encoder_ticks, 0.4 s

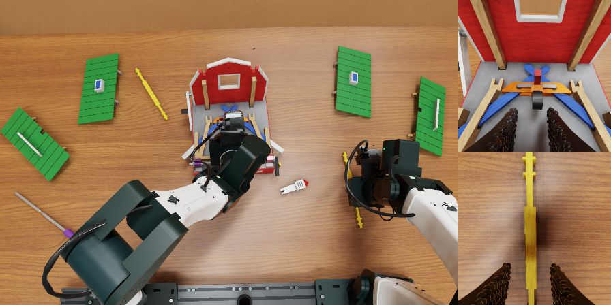R joints -10 78 32 -29 -3 -12, 237 -287 40, 25 0 -97, 4 -100 1, 34. L joints -44 109 48 20 -39 -29, 384 27 84, 86 5 -50, 5 -100 0, 27. Camera 67 33 789, 35 0 -94, -2 -100 0
1937,2932,2409,1717,2012,1906,34,1546,3290,2598,2271,1601,1717,27

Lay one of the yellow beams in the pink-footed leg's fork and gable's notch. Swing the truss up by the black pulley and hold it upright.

1943,2989,2406,1772,2006,1900,34,1568,3319,2629,2283,1634,1744,28
